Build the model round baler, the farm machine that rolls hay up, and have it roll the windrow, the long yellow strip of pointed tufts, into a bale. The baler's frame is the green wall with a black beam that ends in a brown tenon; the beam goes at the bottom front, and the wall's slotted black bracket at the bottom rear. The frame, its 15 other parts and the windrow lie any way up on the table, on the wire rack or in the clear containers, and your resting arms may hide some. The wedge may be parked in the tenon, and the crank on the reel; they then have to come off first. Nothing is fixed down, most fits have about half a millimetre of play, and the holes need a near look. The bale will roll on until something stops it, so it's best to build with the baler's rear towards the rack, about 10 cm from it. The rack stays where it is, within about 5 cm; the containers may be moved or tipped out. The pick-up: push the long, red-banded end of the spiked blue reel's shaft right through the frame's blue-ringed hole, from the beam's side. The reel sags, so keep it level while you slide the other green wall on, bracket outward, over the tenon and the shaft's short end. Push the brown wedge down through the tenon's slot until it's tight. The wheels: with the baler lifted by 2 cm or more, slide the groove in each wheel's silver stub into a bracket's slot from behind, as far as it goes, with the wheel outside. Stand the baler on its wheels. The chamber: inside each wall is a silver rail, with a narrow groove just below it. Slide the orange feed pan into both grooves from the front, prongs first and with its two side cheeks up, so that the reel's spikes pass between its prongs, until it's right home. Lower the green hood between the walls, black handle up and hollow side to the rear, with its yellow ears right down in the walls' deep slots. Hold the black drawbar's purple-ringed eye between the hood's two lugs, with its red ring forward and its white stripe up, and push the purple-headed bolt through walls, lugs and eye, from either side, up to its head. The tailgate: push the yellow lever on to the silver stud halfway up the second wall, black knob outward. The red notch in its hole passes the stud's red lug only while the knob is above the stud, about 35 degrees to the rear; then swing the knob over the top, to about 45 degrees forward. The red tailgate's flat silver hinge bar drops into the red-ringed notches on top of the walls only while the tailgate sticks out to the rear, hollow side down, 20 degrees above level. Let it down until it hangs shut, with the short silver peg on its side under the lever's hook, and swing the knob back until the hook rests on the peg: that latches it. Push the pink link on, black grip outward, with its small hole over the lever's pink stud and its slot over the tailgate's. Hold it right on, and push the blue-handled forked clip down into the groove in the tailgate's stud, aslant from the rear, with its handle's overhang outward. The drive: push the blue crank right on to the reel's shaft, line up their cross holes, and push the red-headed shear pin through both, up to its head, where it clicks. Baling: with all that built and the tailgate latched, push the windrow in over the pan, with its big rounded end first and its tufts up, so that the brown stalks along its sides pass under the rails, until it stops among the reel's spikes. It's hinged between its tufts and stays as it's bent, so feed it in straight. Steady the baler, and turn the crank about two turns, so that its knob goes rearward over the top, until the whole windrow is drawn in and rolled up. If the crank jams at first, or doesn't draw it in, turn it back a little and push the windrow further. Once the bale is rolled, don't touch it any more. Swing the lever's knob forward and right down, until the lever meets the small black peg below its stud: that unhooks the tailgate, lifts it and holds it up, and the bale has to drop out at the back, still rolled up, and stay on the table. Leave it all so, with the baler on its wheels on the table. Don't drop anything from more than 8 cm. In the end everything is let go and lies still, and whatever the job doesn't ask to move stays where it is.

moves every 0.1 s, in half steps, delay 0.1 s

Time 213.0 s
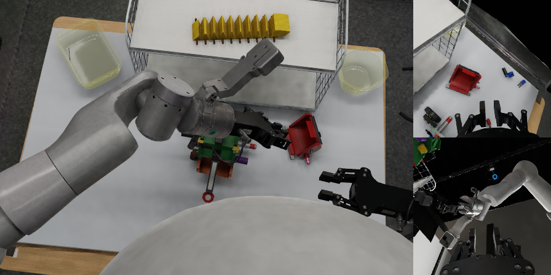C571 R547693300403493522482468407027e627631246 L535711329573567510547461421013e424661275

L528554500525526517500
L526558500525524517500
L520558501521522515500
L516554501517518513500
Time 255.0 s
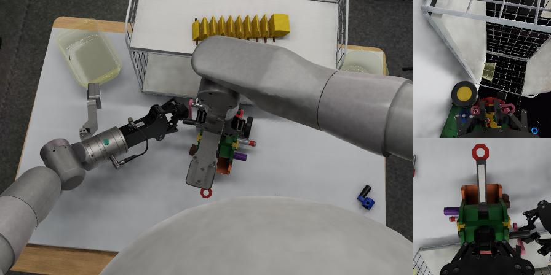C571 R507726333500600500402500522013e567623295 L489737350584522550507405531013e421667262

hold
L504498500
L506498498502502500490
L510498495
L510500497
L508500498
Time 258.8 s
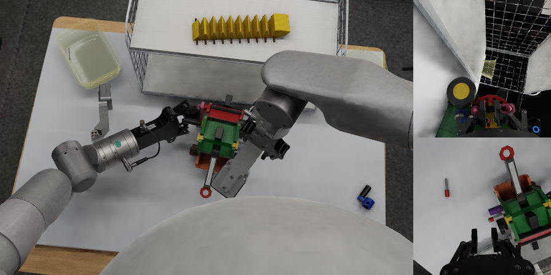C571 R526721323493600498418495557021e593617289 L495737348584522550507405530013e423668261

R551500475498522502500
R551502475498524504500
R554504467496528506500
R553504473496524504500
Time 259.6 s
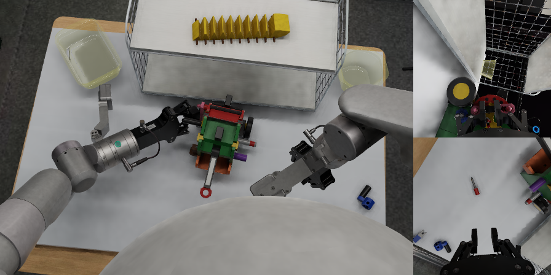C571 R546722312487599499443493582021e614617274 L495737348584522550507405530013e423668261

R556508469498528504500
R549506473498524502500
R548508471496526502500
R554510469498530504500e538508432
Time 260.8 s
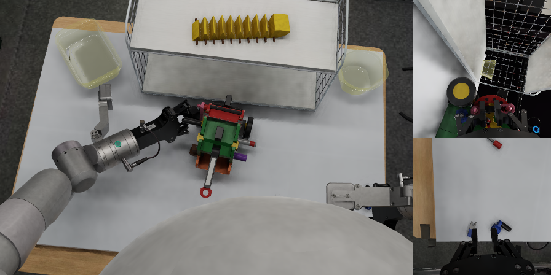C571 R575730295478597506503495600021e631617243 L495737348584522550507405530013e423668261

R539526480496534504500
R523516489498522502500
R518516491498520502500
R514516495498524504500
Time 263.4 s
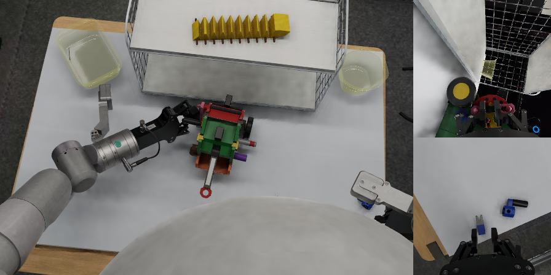C571 R584744292476596513545499589021e631621238 L495737348584522550507405530013e423668261

R482548499498492502500
R484540499
R488530497
R490524497
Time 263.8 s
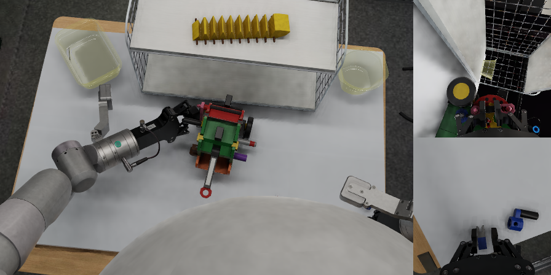C571 R582752292475596511542500591021e629626243 L495737348584522550507405530013e423668261

R492514496500500500479
R494506496500500500479
R496502494498500500489
R494502494498500500489
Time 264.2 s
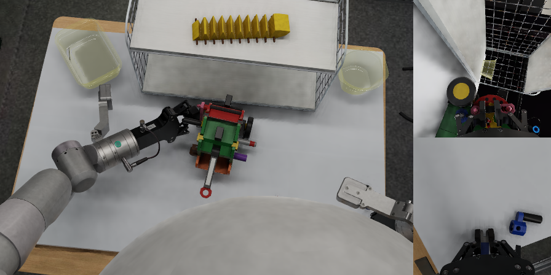C571 R581754292476596512542499591011e628628244 L495737348584522550507405530013e423668261

R494502496498500502489
R494494496
R498484496
R500460498
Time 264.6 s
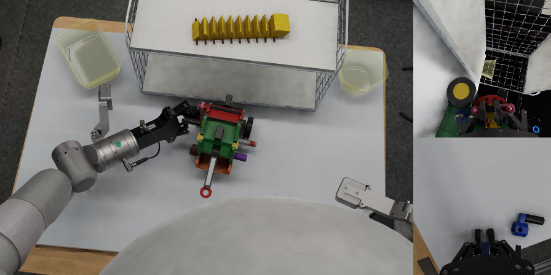C571 R580754292475596511542501591011e628627243 L495737348584522550507405530013e423668261

R502442502
R502458506
R504484508
R502498502
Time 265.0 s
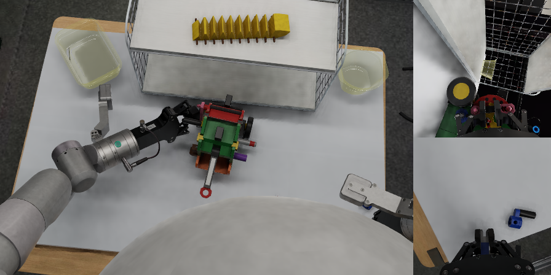C571 R580746291475596511542501591011e630623241 L495737348584522550507405530013e423668261

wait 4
R486494503508486504490 L498500500500500500514
R472490504515472509490 L498500502500500500506
R464490498515468511490 L488498495
R468492498515468511490 L477494489
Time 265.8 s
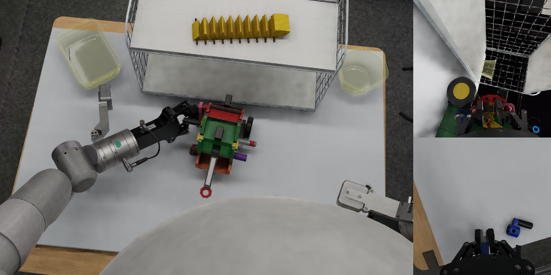C571 R577745293470594514529495595011e631623240 L495737348584522549507405530020e422668261

R466492498515468511490 L467494482
R468492500515468509490 L465492480
R468492500515468509490 L459490476
R466492500517468511490 L452488473
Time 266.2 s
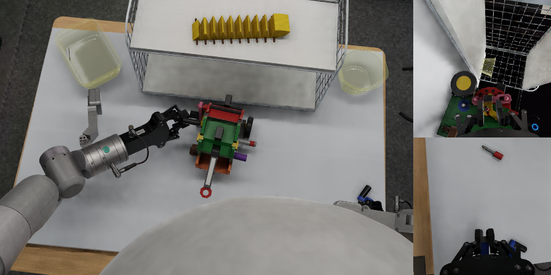C571 R570742293459590516507485599011e631623240 L489736345584522549507405530019e417666257

R466492500517468511490 L473476476511504509500
R466492502515468511490 L497464480523510517500
R464490504515468511490 L511458483527512518500
R466490504517468511490 L509460483529512520500
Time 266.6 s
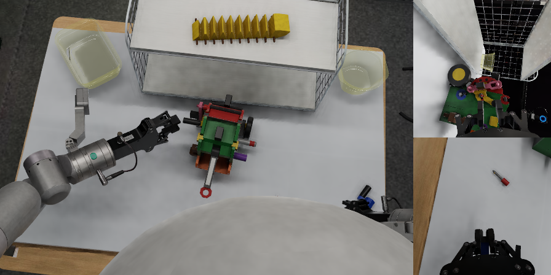C571 R562740293448584515485473595011e630623241 L486730340584523548516403519019e409663253

R466492502517468511490e494516506 L509464481529514520500
R466492502517468511490e492518508 L509466481529514518500
R462492500515468511490 L509468481529514516500e481488485
R462492500515468511490 L511470481531514514500e485490485
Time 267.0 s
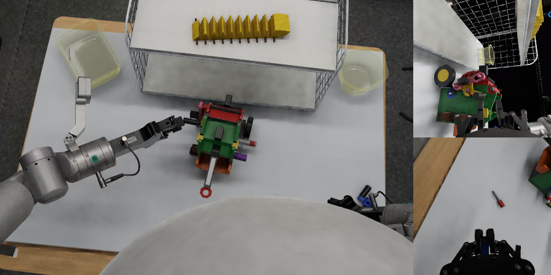C571 R556738293439578511465460585011e629626243 L488723337586525545530405496019e403658251

R462490504517468511490 L507470486531512512500
R464490506517468511490 L507472484531514512500
R464490506517468511490 L509476481531514512500
R462488506517468511490 L509478481531514512500
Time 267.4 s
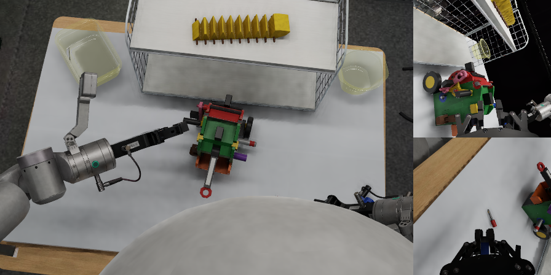C571 R549736293431572505450448569011e627628248 L490717333588524542538412471019e401656249

R462488504517466511490 L509478481531516512500
R462488506517466511490 L509480483531516510500
R462490506517468511490 L509480485533516508500
R462488506517468513490e479526519 L509482485533518508500
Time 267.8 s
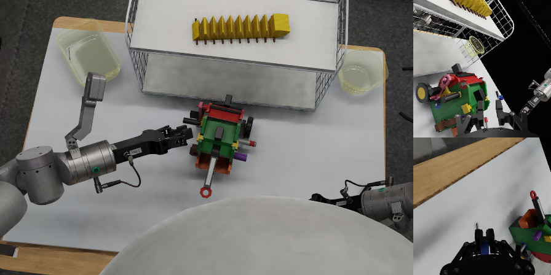C571 R542734293426567495440436548011e624631253 L492713329590522537540424448019e399654249

R462488504515468511490e479526519 L509484485531518508500
R460490500515468511490 L509484487531518508500
R460490500515468513490 L509484487533518508500
R460488502515468513490 L509486487532518506500
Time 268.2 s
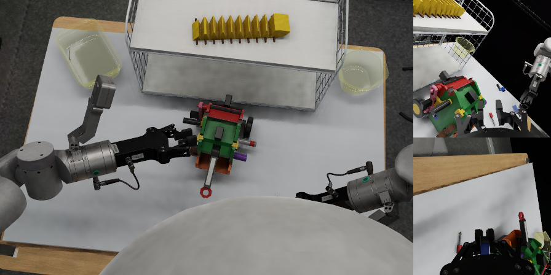C571 R535731294423562485436427525011e620635257 L495710326593520530536441427019e398653251

R462488504517468511490 L509488485530520506500
R460488504517468511490 L507492488530520506500
R460488504517468511490 L507492490530520506500e509508510
R460486504515466511490 L507494490528522506500
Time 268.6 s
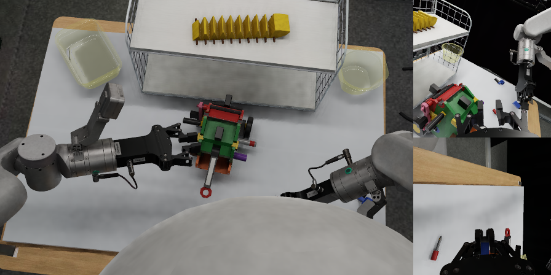C571 R528730294423558474439420501011e614638264 L497708322596519520526461411019e399653253

R462486502515466511490e461494550 L508492492528520504500
R462488504517468511490e459490550 L508494492530520504500
R464488506517466511490 L509496487528524504500
R462488504517466511490 L507496490528524504500
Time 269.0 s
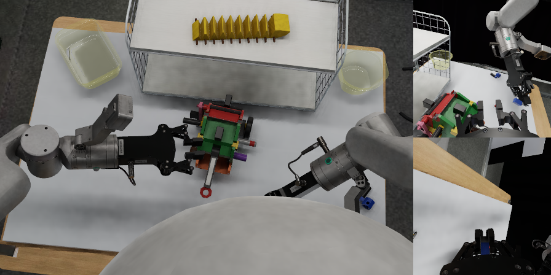C571 R521727294426556462449417478011e607638272 L499707319598519508511482402019e401654256

R460490504517466509490 L508496494528522504500
R462488502517466509490 L508500492528524504500
R476492503510482507490 L509500489526526504500
R490498503502496502490 L508500492526524504500
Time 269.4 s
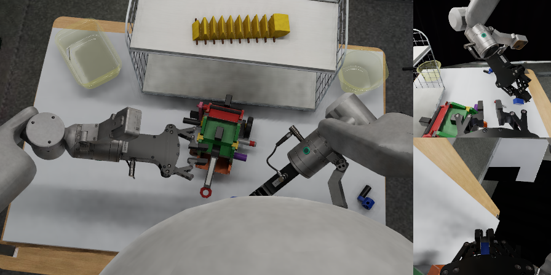C571 R514725294432556452462418458011e599637279 L500707316597522494494502400019e403654260

L508500492526524502500
L508502492526526504500
L508504492526526504500
L508504492526526504500
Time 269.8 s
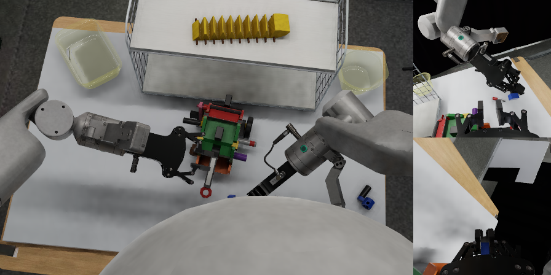C571 R514725295432556452462418457011e598636280 L502708313594528481475520405019e406655265

L508506492524528505500
L508504494524528505500
L508506496524528505500e515482543
L508508494522528505500e513476545
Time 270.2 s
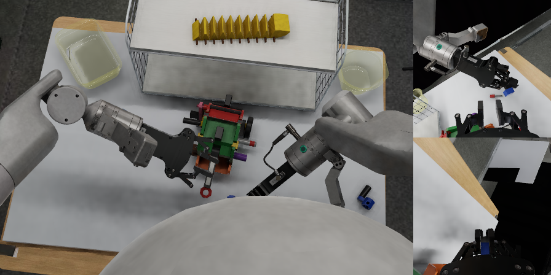C571 R514725295432556452462418458011e598637280 L504709311588535468456535417019e410655271

L506510494522528507500
L506508494522530507500
L506508494522530507500
L508510496522528507500e518476541
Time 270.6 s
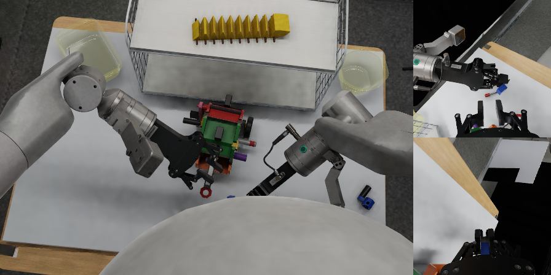C571 R514725295432556452462418458011e598637280 L505711309578545456438545435019e414651278

L506512494522530507500e519470543
L502512496523530509500
L506510498518528507500
L506510496516524507500
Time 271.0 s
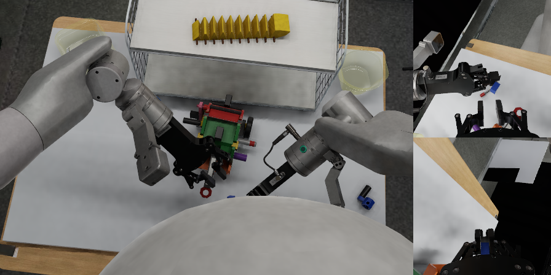C571 R514725295432556452462418458011e598637280 L506714307565556449424549457019e418647285

L504508498512520505500e516472531
L502506496512520505500e516466533
L498510502514520507500
L504508498512520505500
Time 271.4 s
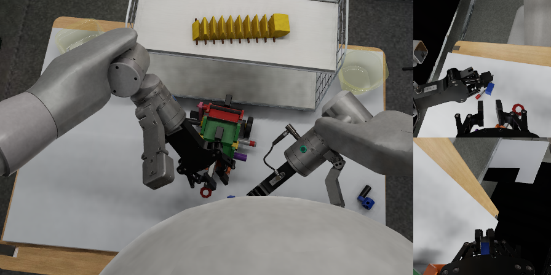C571 R514725295432556452462418458011e598637280 L507716306555564445417549474019e422644290

L504504498506512504500
Le505486510
L496502504e498488508
L496500504
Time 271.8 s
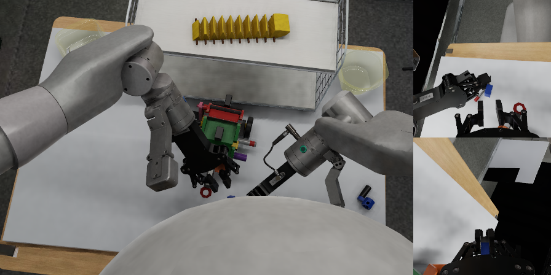C571 R514725295432556452462418458011e598637280 L507717305549567444414548482019e424643293

L498500504
hold
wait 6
L506510492
L513518485
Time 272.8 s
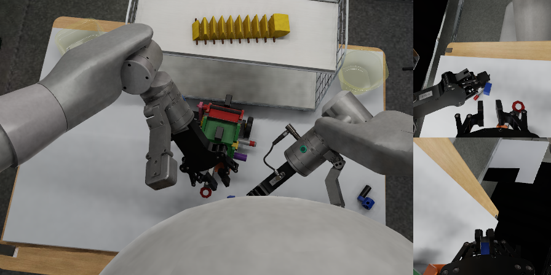C571 R514725295432556452462418458011e598637280 L507717306549567445414548482019e424642293

L511514487
L511512489
L511516489e506498506
L511516487e506498506
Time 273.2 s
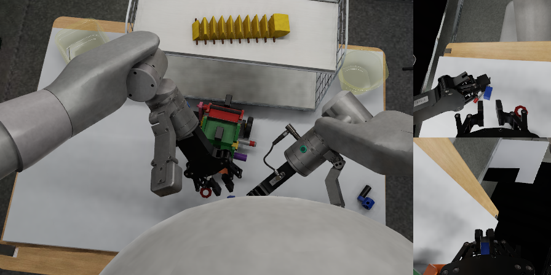C571 R514725295432556452462418458011e598637280 L510720303550567444414549482019e425644293

L506514492
L508510494
L508510492
L506510492
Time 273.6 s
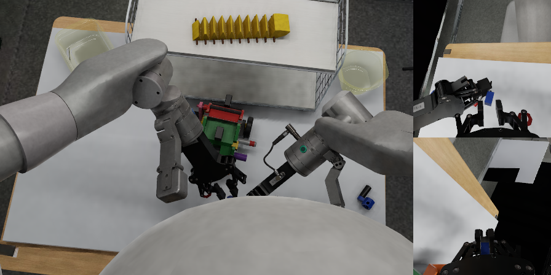C571 R514725295432556452462418458011e598637280 L511722302549567444414548482019e427644293

L506510492
L506508492
L506504496500500498482
L502502498500500498482
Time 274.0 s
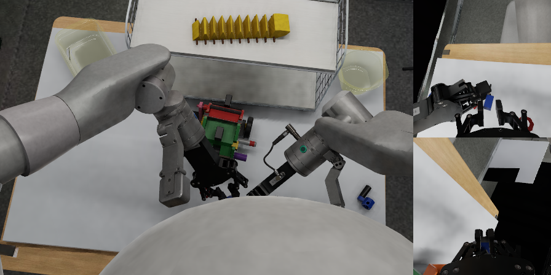C571 R514725295432556452462418458011e598637280 L512724300549567444414549482016e427645293

L500502498500500500488
L500502500500500502488
L500502500500500500488
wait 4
R500498500500500500514
R500498500500500500510
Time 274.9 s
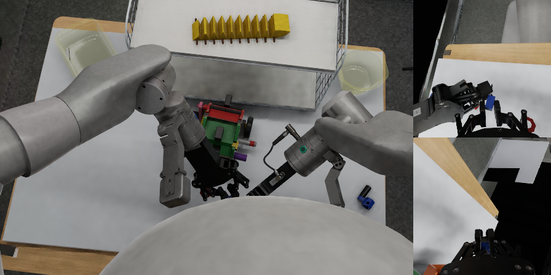C571 R514725295432556452462418458012e598637280 L512724300550567444415549482013e427645292

R500500500500500500507
hold
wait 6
R506494504
R513488509
